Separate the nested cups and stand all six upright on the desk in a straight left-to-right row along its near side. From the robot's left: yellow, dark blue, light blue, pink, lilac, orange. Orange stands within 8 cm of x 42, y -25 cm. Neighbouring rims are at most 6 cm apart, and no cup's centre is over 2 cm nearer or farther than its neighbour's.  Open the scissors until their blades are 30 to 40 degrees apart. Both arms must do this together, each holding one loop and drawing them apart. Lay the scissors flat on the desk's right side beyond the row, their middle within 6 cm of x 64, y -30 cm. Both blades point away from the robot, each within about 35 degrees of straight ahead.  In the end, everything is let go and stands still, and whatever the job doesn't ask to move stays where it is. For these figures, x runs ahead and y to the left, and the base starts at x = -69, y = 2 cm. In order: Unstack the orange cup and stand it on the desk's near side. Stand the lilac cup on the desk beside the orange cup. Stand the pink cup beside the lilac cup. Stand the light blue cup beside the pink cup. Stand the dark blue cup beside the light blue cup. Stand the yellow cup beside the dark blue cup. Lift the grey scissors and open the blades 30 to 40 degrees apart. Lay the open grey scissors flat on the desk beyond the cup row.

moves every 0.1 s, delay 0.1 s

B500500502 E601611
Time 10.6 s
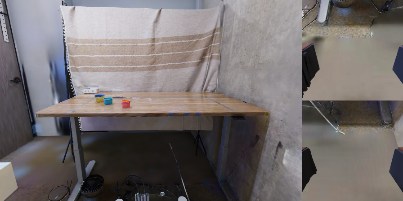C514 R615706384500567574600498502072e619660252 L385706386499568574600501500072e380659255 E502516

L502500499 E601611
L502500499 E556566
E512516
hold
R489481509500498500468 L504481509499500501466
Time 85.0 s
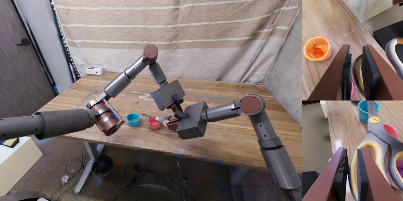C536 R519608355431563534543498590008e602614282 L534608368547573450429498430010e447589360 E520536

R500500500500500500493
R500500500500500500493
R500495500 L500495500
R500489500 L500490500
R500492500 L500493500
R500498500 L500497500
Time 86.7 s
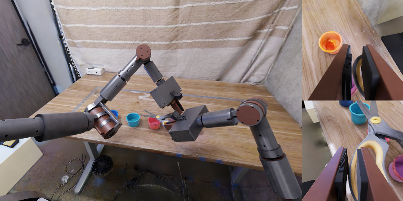C536 R516606353438563548559497581008e600616280 L534605373557572460444498417010e444594359 E520536

R498500499500505500493 L499499504500496500500
R497500498500504500493 L499500504500496500500
R497499498500503501493e504499501 L499500504500496500500
R498500499500503500493e506498502 L499500503499497500500
R499500499501503500493 L499500503499497499500
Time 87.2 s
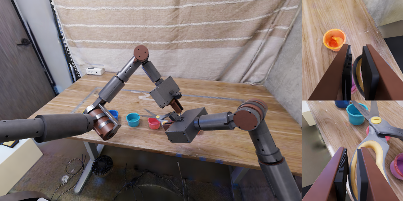C536 R515606352441562552565498576008e599617280 L534605375560571463449498414009e443596359 E520536

R498500499501503500493 L499499503500497499500
R498500499 L500500502500498500500
R498499499 L500500502
R500496500e506494505 L500496501
R500492500e507491507 L500491500
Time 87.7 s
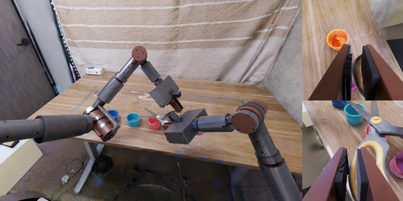C536 R514606352443562554568498573008e599616280 L534604376562571465453498412009e442597359 E520536

R500494500 L500494500
hold
hold
hold
L500500500500500500514
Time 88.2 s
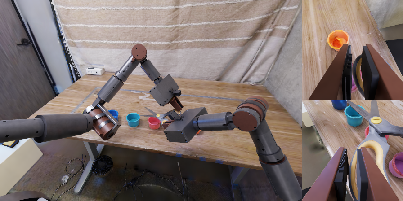C536 R515604352443562554568498573008e600615281 L534603376562571465453498412009e442596359 E520536

L500500500500500500512
hold
hold
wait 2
L495490502
L491481505
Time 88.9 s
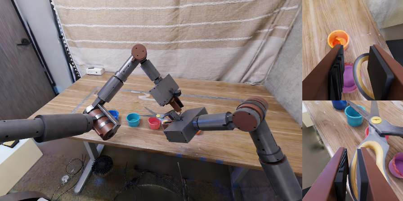C536 R514604352443562554568497574008e600615281 L533602376562571465453498412022e442595360 E520536

L485467510500499500520
L480456513500499500520
L478452514501500500505
L478452513
L488471508
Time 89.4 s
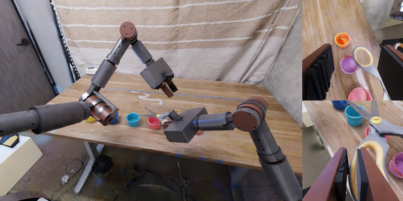C536 R514604352443562554568497574008e600615281 L524582381561571465453498412042e440583365 E520536

L498493503
hold
hold
hold
R503502506499504501493e499500500
R512506523498511501493e498498501
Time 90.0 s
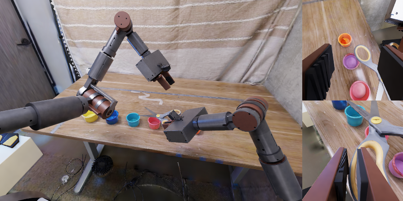C536 R515604352444562555568498573008e600614281 L521577383562571466453499412042e438578366 E520536

R523512542496519502493e497496503
R535518556495526503493e497494504
R547522563496530502493e497493505
R558525564497533502493e496492505
R564527559498534501493e496492505
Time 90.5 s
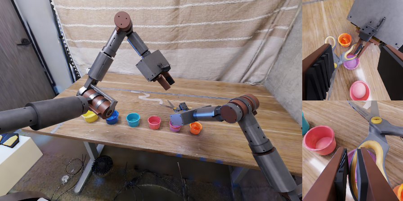C536 R534614379470565570594505535008e599612283 L521577383562571466453499412042e439578366 E520536

R567526552500533500493e495491505
R565524543502530500493e496492505
R559520532503525498493e497493504
R549517523503520498493e497494503
R537510516503514498493e497495503
